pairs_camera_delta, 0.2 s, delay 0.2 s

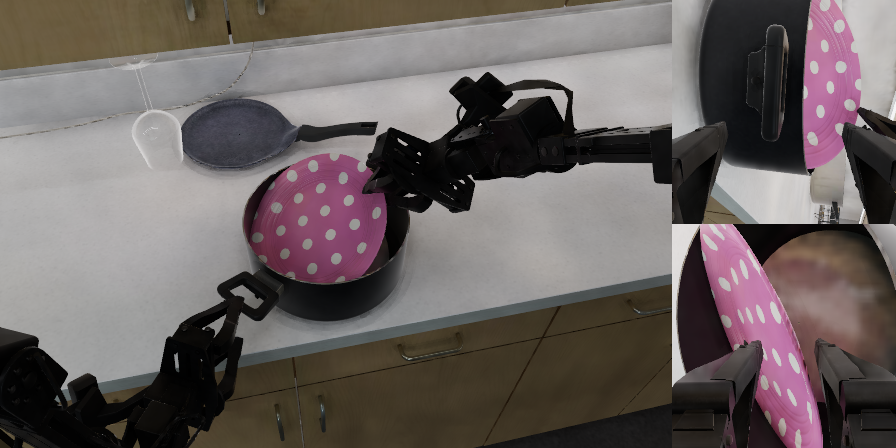R 58 -41 773, -54 15 83, 79 42 44, 30. L -124 123 687, 27 -57 78, 11 -78 -61, 68. Camera 709, 0 -66 -75

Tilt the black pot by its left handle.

R: position x=+0 y=+0 z=+0 grip=-1 | L: position x=-5 y=+8 z=+2 rotation rx=-0.8 ry=-0.5 rz=+0.0
